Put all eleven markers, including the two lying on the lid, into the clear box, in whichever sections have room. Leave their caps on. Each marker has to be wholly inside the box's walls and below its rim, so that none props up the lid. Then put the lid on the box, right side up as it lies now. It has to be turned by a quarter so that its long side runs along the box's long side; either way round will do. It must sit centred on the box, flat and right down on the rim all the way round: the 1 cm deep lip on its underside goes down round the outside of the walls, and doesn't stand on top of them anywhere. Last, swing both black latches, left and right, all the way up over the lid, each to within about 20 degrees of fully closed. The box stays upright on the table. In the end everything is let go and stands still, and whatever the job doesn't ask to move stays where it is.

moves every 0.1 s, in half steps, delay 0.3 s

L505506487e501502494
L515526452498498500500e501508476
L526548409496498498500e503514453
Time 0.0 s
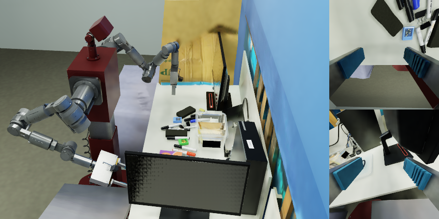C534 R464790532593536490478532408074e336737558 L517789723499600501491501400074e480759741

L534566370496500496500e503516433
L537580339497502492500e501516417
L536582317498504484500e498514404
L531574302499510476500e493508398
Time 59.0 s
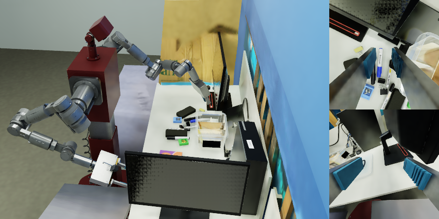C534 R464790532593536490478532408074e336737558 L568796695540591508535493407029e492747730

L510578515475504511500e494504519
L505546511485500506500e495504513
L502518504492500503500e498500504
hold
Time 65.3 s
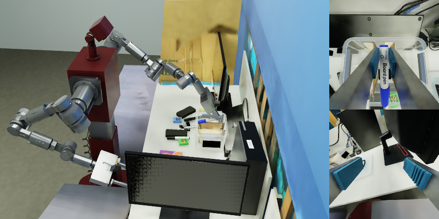C534 R464790532593536490478532408074e336737558 L578791649552585495492499400017e494731699

L502528500500500496490
L502526500499500494490
L502528500499500494490
L504530500502500496490
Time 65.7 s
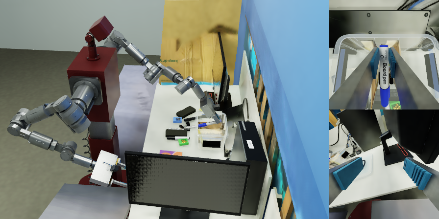C534 R464790532593536490478532408074e336737558 L579796649555583495492499400017e493736699

L502530500502502496490
L502526500499502494490e488526501
L502524498
L500518502
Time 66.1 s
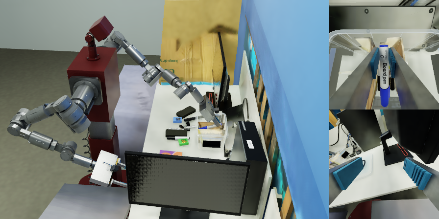C534 R464790532593536490478532408074e336737558 L579802648558581495492500400017e491740700

L500506500500500498514
L500500500500500498512
L500500500500500500505
hold
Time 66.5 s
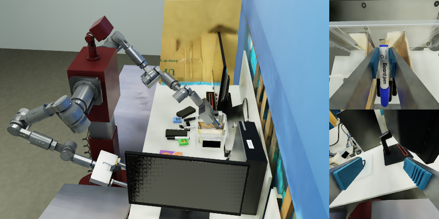C534 R464790532593536490478532408074e336737558 L580806649560580495492500400023e490743700

hold
hold
L500488500
L500476500
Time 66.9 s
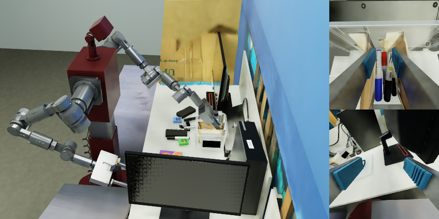C534 R464790532593536490478532408074e336737558 L580806649560580495492500400029e490744700

L500472500
L500472500
L500472500
L502472500
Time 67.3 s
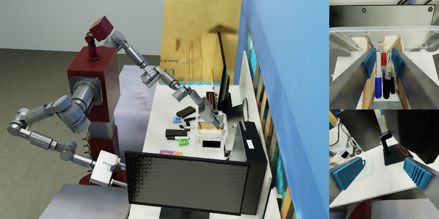C534 R464790532593536490478532408074e336737558 L579802648560580495491500400029e490743700

L502472500
L500478500
L500490500
hold
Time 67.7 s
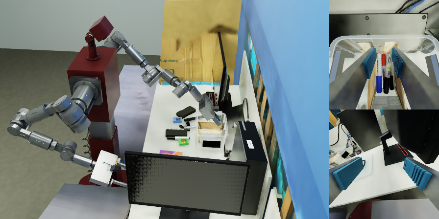C534 R464790532593536490478532408074e336737558 L580796648560580495491500400029e491741701

hold
hold
L500502520498494502500e503502512
L500504570495478509500e511506543
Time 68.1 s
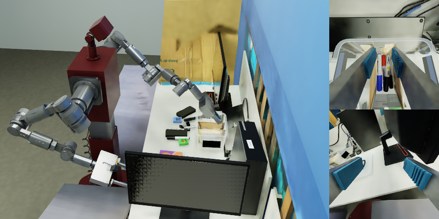C534 R464790532593536490478532408074e336737558 L580795648560580495491500400029e492741703

L496502629491464513500e517508579
L485496663492456515500e515508605
L474492668492456517500e512502607
L469488640493464513500e504496594
L476490591499476508500e501496560
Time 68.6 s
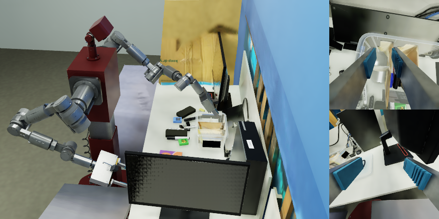C534 R464790532593536490478532408074e336737558 L577794676552585505519494402029e494741717

L490498535500492504500e500498522
L499500506
hold
hold
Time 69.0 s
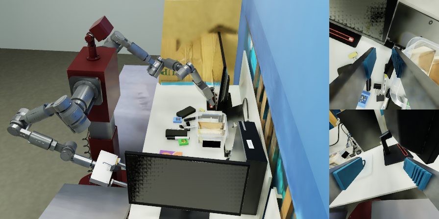C534 R464790532593536490478532408074e336737558 L573793691547588510533494406029e495741728

hold
L495518507496500504500e494510505
L478558522490502515500e482534518
L458600543481502526500e465556532
L448616556477500529500e454566539
L450604558479498524500e454558537
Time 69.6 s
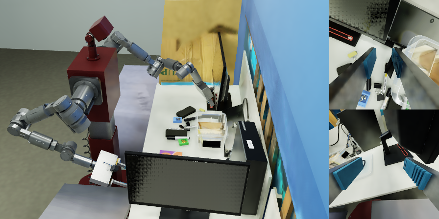C534 R464790532593536490478532408074e336737558 L571798693542590506532492406029e493745731

L464568540483498514500e467538526
L486526518492500505500e483518512
L496506502
L500500500
